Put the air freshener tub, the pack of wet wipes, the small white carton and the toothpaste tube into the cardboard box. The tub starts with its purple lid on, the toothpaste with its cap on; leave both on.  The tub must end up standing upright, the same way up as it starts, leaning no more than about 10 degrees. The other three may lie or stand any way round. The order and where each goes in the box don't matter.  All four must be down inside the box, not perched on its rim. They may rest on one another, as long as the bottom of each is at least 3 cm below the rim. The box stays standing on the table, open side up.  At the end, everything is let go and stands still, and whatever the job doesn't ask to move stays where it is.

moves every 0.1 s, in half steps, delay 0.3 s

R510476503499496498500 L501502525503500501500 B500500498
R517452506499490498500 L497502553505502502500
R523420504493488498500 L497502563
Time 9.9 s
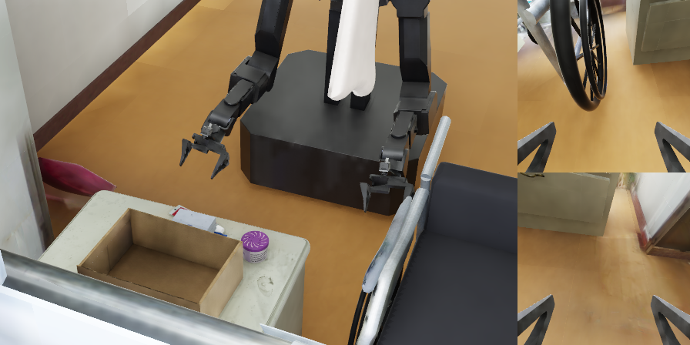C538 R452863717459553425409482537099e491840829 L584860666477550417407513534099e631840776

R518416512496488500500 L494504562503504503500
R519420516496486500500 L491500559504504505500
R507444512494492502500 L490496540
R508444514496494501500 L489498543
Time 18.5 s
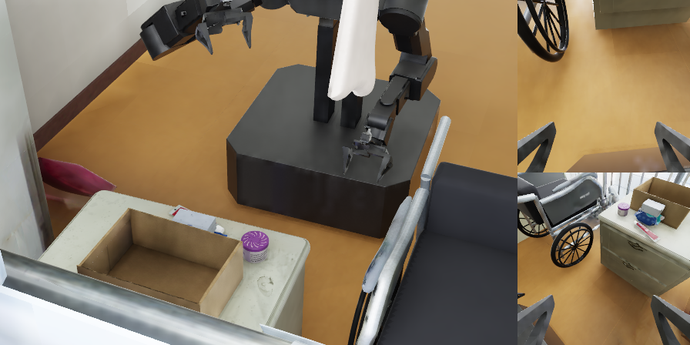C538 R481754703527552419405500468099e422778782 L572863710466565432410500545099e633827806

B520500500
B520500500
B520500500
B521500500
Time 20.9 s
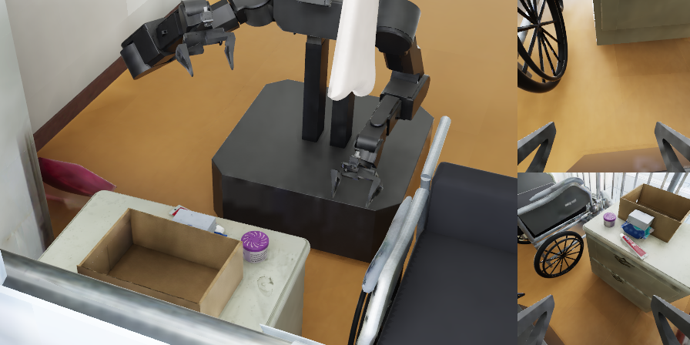C538 R470754676527552419405500468099e411778755 L562863682466565432410500545099e623827779

B521500500
B521500500
B520500500
B520500500
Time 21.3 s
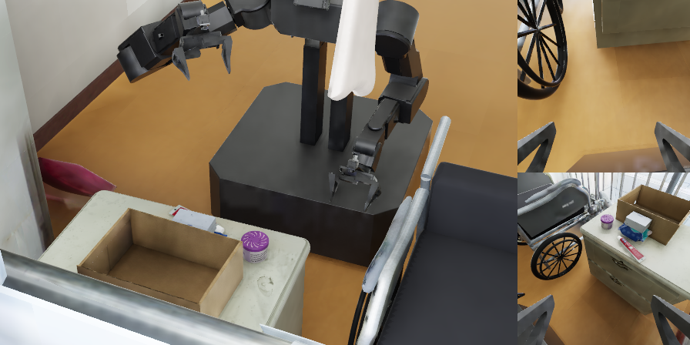C538 R468754671527552419405500468099e409778750 L560863677466565432410500545099e621827773

B520500500
B520500500
B520500500
B521500500
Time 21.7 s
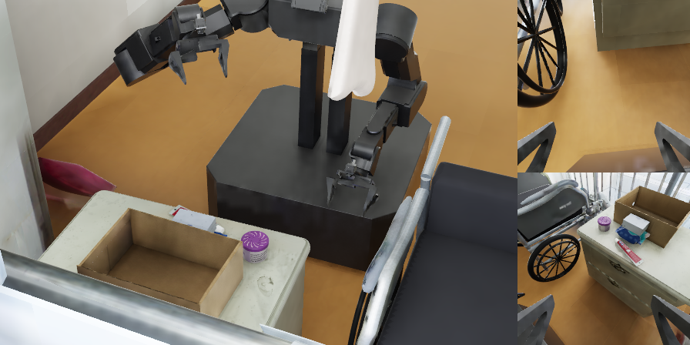C538 R466754666527552419405500468099e407778745 L558863672466565432410500545099e619827769

B521500500
B521500500
B521500500
B520500500
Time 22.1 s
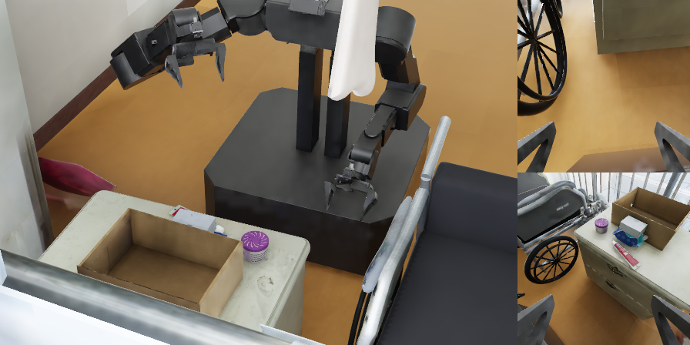C538 R465754662527552419405500468099e406778741 L556863668466565432410500545099e617827765

B520500500
B520500500
B520500500
B520500500
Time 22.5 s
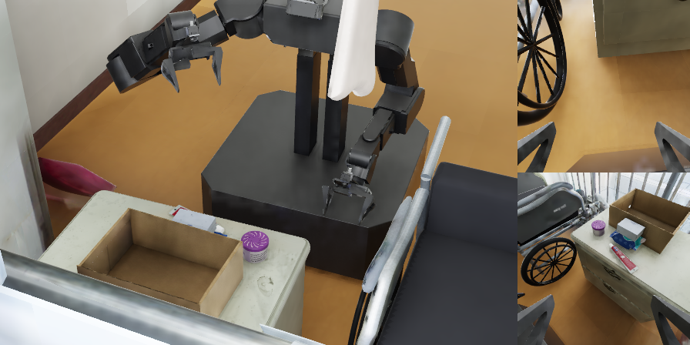C538 R463754657527552419405500468099e404778736 L555863664466565432410500545099e616827760

B521500500
B521500500
B521500500
B521500500
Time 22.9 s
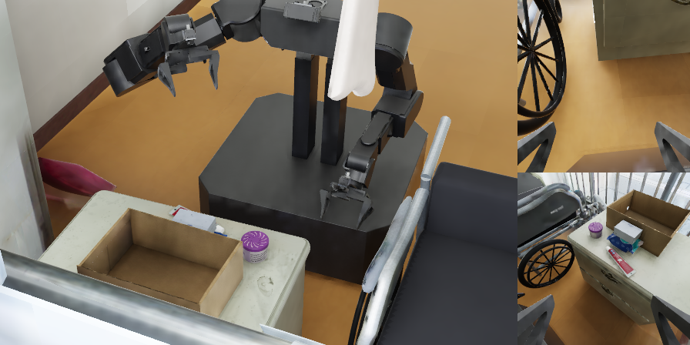C538 R461754653527552419405500468099e402778732 L553863659466564432410500545099e614827756

B520500500
B520500500
B520500500
B520500500
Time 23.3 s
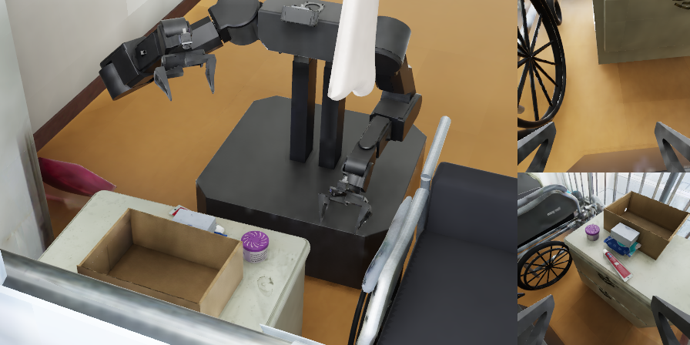C538 R459754648527552419405500468099e400778727 L551863654466564432410500545099e612827750

B520500500
B521500500
B521500500
B521500500
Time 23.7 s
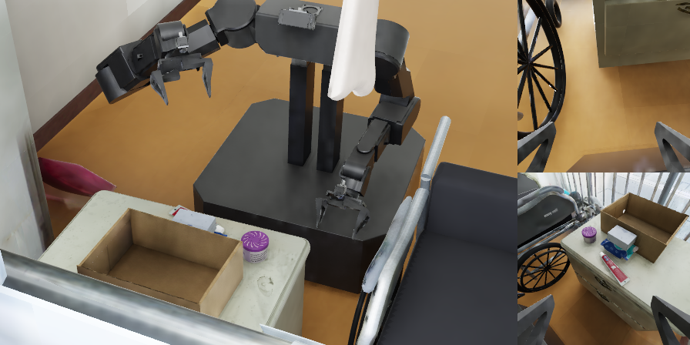C538 R457754644527552419405500468099e399778723 L549863650466564432410500545099e610827746

B521500500
B520500501
B520500500
B520500500
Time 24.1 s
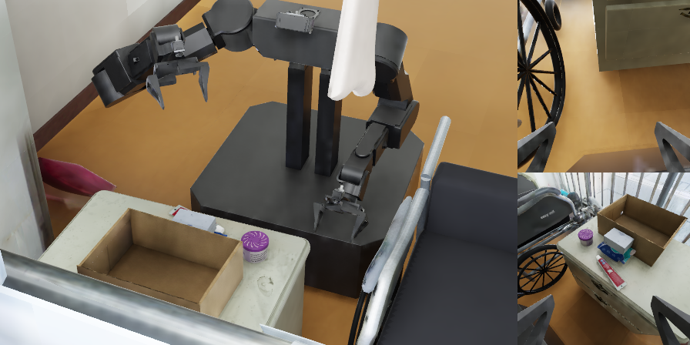C538 R456754639527552419405500468099e397778718 L547863645466564432410500545099e608827742

B520500500
B520500500
B520500500
B521500500
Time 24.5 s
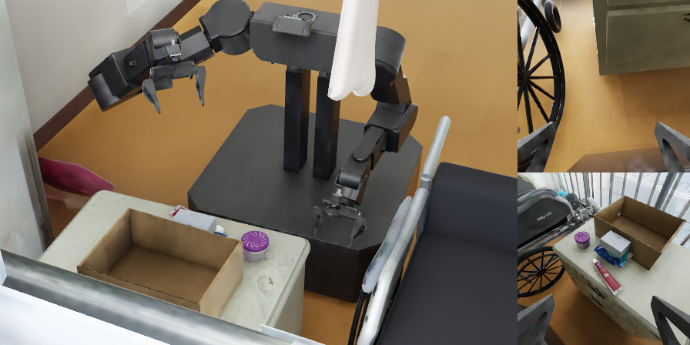C538 R454754634527552419405500468099e395778713 L545863640466564432410500545099e606827737

B521500500
B521500500
B521500500
B520500500
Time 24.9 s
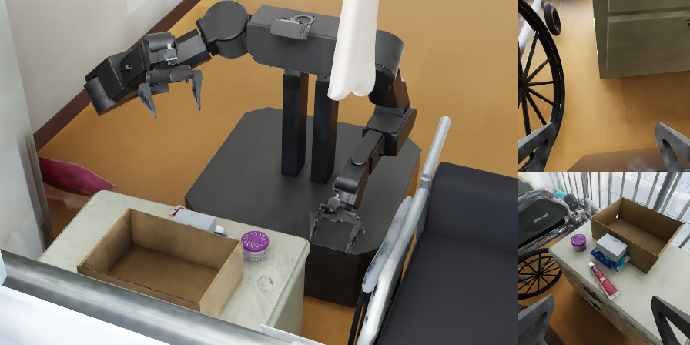C538 R452754630527552419405500468099e393778709 L544863636466564432410500545099e605827733

B520500500
B520500500
B520500500
B520500500
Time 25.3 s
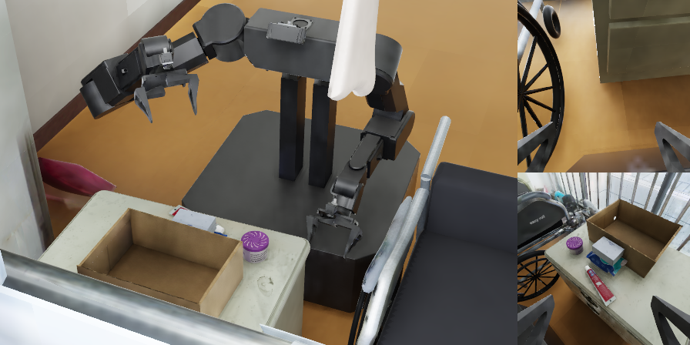C538 R450754625527552419405500468099e391778704 L542863632466564432410500545099e603827728

B521500500
B521500500
B521500500
B521500500
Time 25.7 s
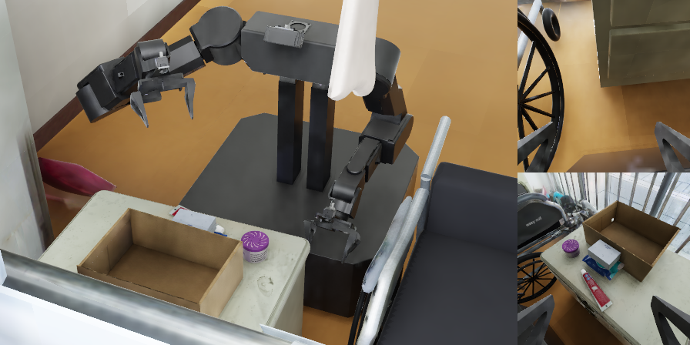C538 R448754621527552419405500468099e390778700 L540863627466564432410500545099e601827723

B520500500
B520500500
B520500500
B520500500
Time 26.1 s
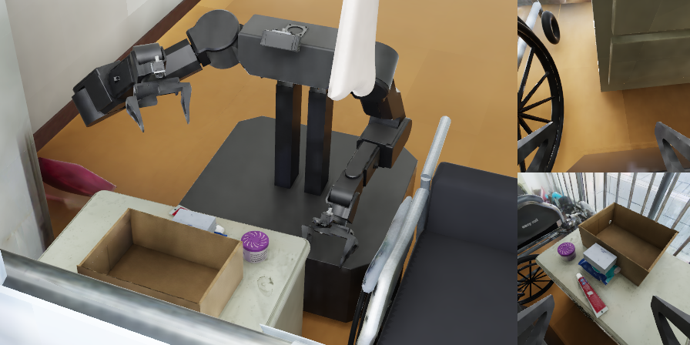C538 R447754616527552419405500468099e388778695 L539863622466564432410500545099e600827719

B520500500
B516500500
B511500500
B506500500
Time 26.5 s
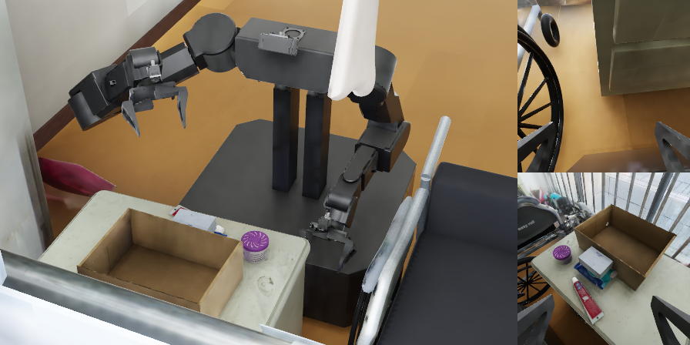C538 R445754611527552419405500468099e386778691 L537863618466564432410500545099e598827714

hold
hold
hold
R520514490505502502483
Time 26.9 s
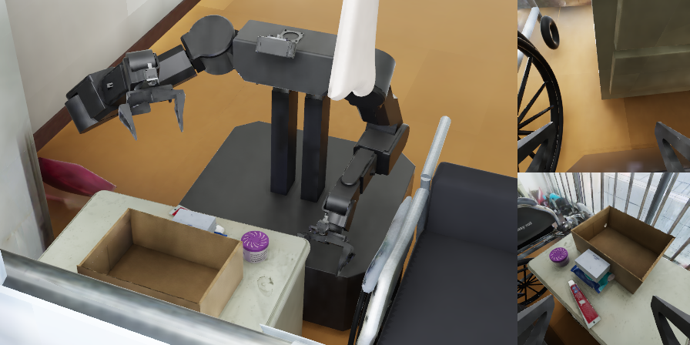C538 R444754609527552419405500468099e385778688 L536863615466564432410500545099e597827712

R541526478511504502483
R568532471514500503492e511460423
R577534472515498505500e515450417
R568534476514500509500
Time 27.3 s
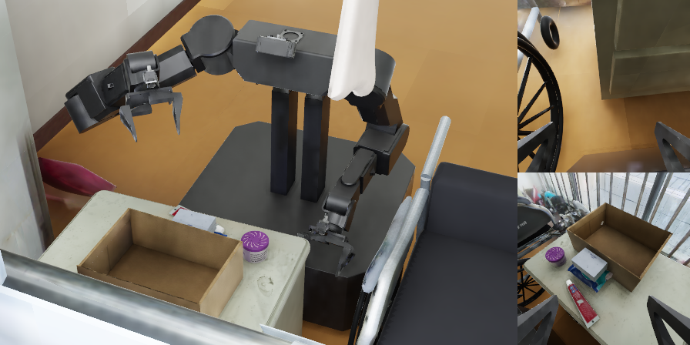C538 R444756607524555420404501472086e385776685 L536863615466564432411500545099e597827711

R554522485510496505500
R555526483512496504500e521462443
R549528472512504504500e524446435
R565532468516502507500
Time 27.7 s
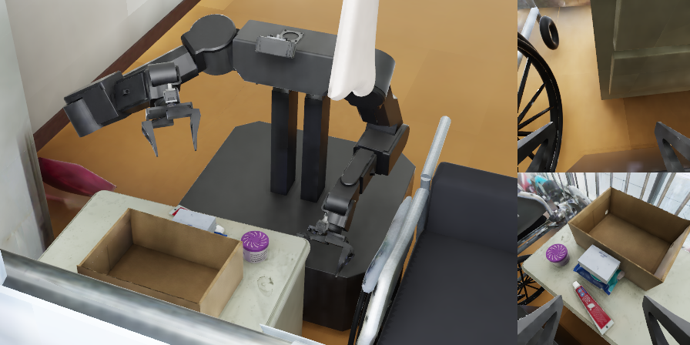C538 R455763602521564426403501475081e388769671 L535863615466564432411500545099e597827711

R546524476510500505500
R544526474512500504500
R542532469514508503500e538454442
R562538461517506504500e553444426
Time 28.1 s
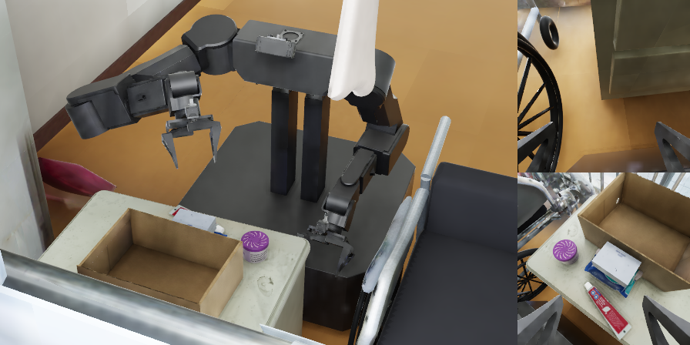C538 R466768598518570431403502476081e394761658 L535863615466564432411500545099e597827711

R540524476511500506500
R537530475512502504500
R543542473518508502500e549472449
R562546466519506504500e567466435
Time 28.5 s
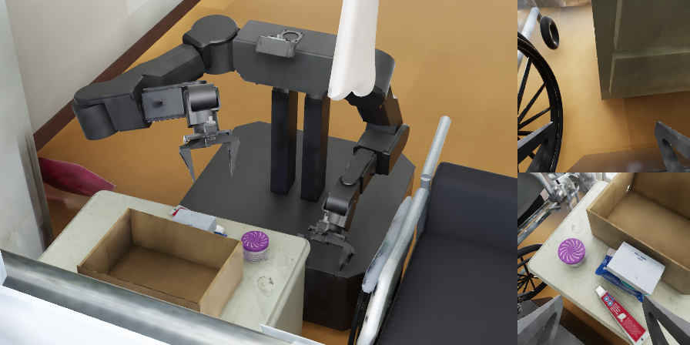C538 R475774593515577437402501479081e402754646 L536863615466564432411500545099e597827711

R539522474509502507500
R531528475510504505500
R532536477514506503500
R544536476514504503500e552480463
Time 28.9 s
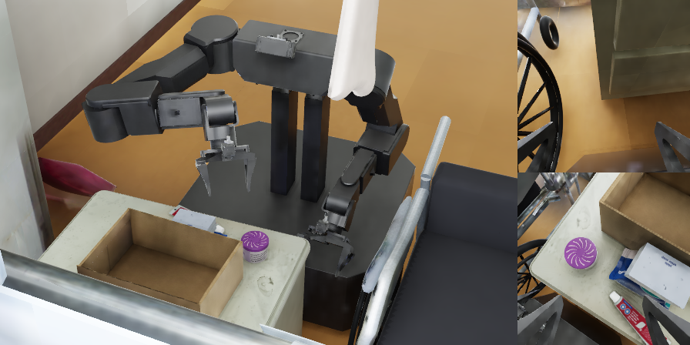C538 R483780589511583445402501482081e411750637 L536863615466564432411500545099e597827711

R535532480511504502500e544474470
R519516478504504505500
R518516485507504502500
R519518488507502502500
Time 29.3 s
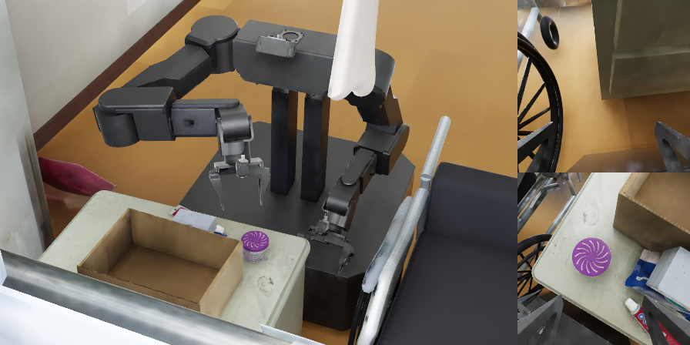C538 R490788585508588453401501484081e419748631 L536863615466564432411500545099e597827711

R516518492e523488487
R514518492504502500500e520486490
R510506487501504504500
R515506488
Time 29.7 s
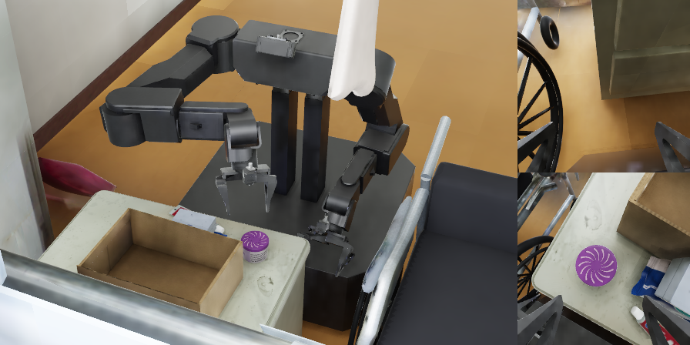C538 R493790583507589455401501486081e423746628 L536863615466564432411500545099e597827711

R514512492504502500500
R509510496
R507508497
R506508500
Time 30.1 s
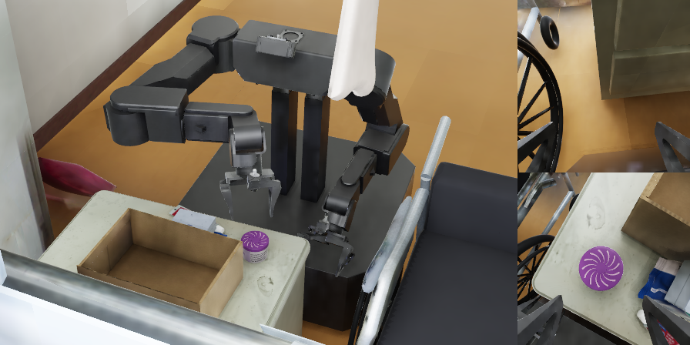C538 R495791582506590456401500487081e426744627 L536863615466564432411500545099e597827711

R506508500
R504508500
R506508500
R504506500
R502504499
hold
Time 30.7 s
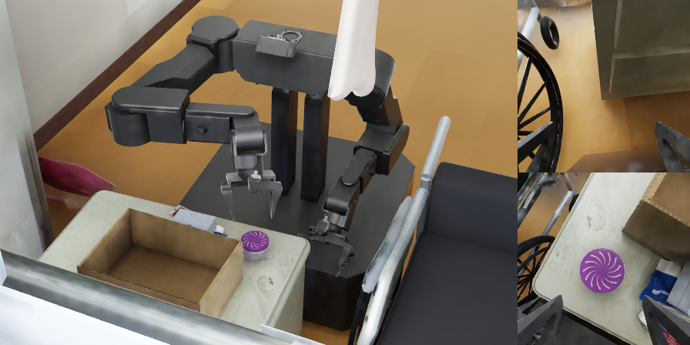C538 R495792581505590457401500488081e427744626 L536863615466564432411500545099e597827711

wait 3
R500520494
R501538485
R500554478503500501500
R501552476
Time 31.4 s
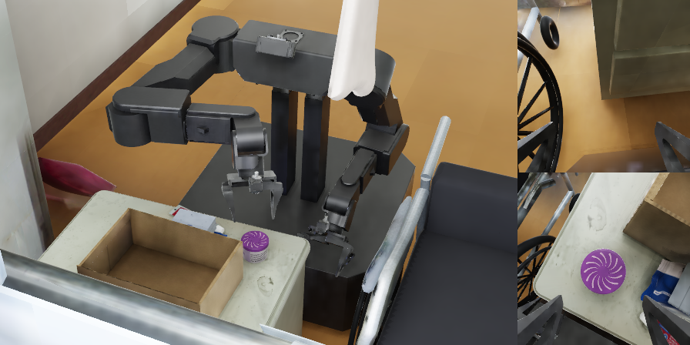C538 R495792581505590457401500488081e427745626 L536863615466564432411500545099e597827711

R501546474
R499544475
R500540478
R501536480
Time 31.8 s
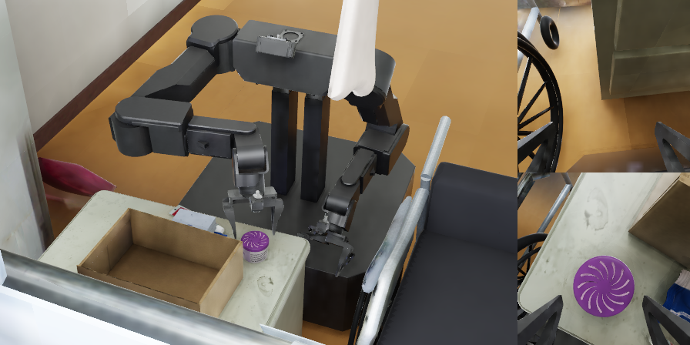C538 R496803577506591459401500487081e428753625 L536863615466564432411500545099e597827711

R499518487498500501495
R497506493498500501495
R498496494496500501490
R498496494496500501490
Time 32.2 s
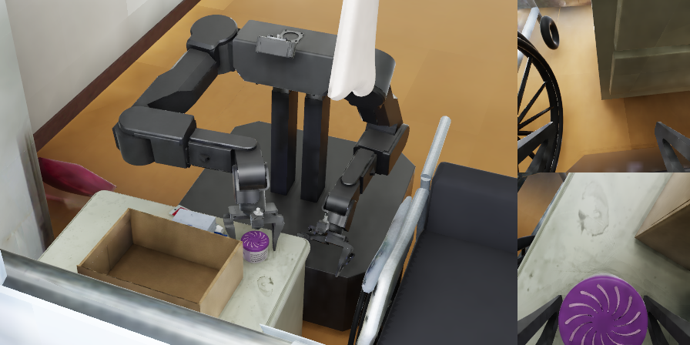C538 R496810574506591460401501488081e429757625 L536863615466564432411500545099e597827711

R498496494496500501490
R498494494496500501490
R499496496498500501490
R499496496498500501490
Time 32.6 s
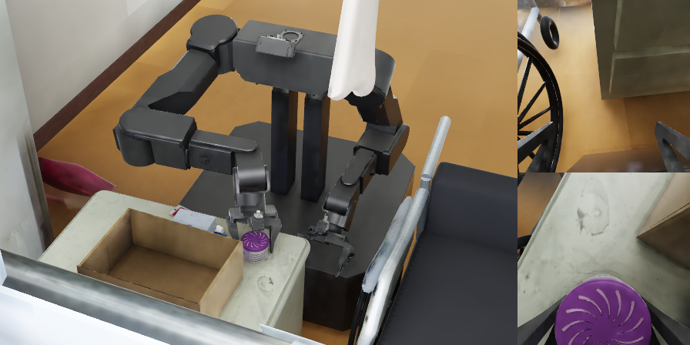C538 R496811574505591460401500487066e430758625 L536863615466564432411500545099e597827711

R499496498500500500490
R499496498500500500495
R499498498499500498495
R499476498500500500495
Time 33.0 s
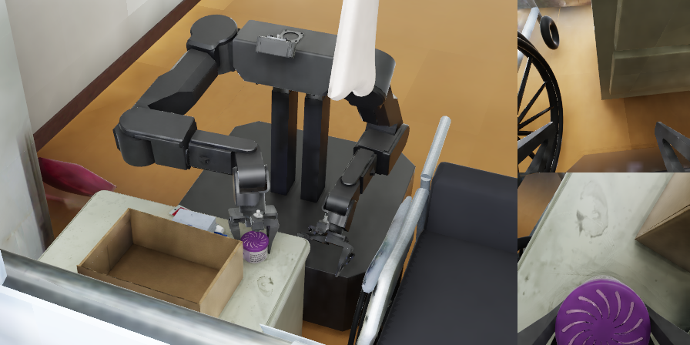C538 R496811574505591459401500487059e430758625 L536863615466564432411500545099e597827711

R499452498500502500505
R500414496
R505388496
R500380494495496498500
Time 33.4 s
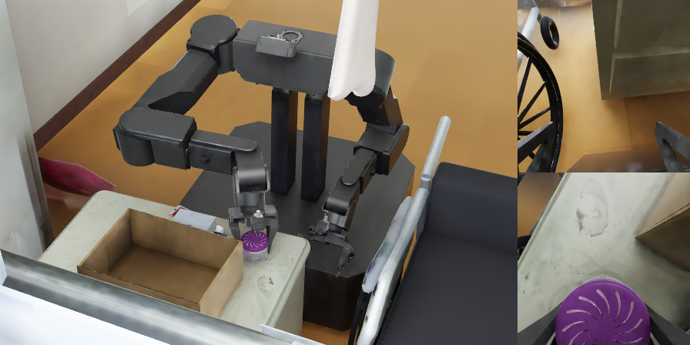C538 R495809574504592460401499488059e429755625 L536863615466564432411500545099e597827711

R493384492
R481402490
R472414487
R470450488e484450519
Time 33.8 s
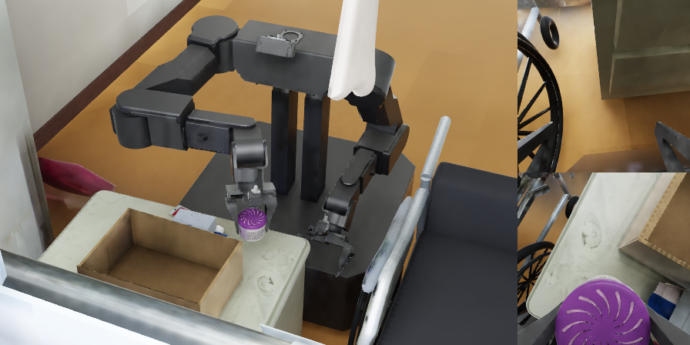C538 R495791572504591459401499488059e429744625 L536863615466564432411500545099e597827711

R473476491499506498500e487468516
R481490496
R485498499
R487496499
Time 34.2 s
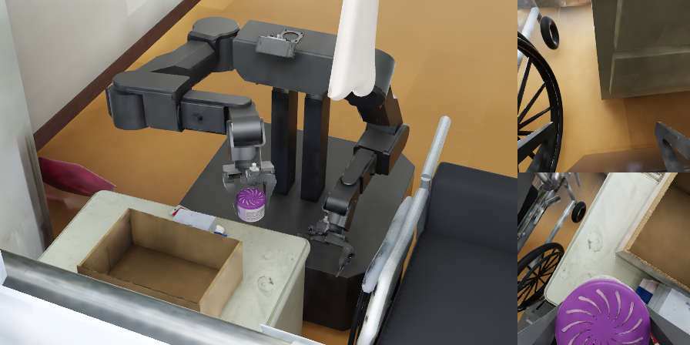C538 R494778571506591459401500486059e428734627 L536863615466564432411500545099e597827711

R487496499
R489496498
R491496499
R496498500
hold
